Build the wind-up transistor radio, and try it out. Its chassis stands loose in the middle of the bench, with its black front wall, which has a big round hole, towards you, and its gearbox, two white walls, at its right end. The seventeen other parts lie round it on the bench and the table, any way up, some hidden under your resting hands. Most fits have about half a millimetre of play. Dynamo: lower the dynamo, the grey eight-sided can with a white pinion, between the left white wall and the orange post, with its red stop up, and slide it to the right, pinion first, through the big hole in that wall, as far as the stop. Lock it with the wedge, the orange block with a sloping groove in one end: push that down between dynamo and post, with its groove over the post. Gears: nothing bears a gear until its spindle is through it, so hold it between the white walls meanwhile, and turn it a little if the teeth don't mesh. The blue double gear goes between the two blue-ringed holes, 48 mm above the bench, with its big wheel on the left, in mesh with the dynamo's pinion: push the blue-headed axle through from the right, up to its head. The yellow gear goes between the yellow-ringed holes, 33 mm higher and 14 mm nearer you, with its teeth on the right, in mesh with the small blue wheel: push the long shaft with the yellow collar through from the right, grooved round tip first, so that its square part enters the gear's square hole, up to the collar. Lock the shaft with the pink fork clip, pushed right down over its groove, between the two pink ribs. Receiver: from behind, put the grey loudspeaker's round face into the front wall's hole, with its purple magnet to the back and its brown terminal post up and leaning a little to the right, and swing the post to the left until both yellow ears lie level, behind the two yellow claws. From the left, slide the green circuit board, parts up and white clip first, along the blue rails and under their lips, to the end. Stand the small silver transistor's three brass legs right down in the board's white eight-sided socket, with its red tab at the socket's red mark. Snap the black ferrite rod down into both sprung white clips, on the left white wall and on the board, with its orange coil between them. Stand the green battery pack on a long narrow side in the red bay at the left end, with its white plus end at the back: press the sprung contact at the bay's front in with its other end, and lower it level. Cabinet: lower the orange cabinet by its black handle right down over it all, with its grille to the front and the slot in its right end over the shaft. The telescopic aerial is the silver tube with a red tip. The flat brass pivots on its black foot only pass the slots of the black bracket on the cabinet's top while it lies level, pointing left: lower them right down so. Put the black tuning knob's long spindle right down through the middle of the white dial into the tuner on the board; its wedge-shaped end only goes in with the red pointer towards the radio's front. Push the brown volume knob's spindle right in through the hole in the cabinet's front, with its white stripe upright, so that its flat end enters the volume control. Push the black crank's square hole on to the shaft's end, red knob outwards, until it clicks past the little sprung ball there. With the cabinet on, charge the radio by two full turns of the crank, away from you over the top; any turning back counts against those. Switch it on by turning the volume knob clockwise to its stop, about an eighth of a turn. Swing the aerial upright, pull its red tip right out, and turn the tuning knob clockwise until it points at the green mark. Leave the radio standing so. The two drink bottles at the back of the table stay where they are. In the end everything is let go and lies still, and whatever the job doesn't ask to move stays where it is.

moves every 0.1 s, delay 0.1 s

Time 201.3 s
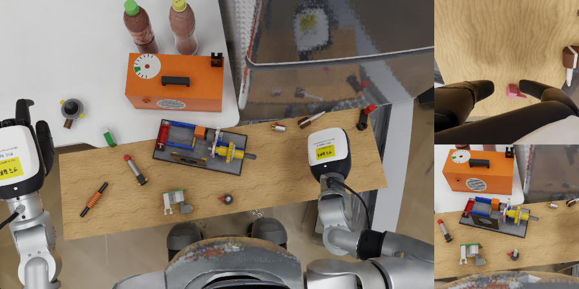C579 R569712285523597513480492598032e587648226 L415653296496558581487419558034e433649193

R471498493500502525500
R469497494501502525500
R469496495501502525500
R468495496501502525500
R469494496501502524500
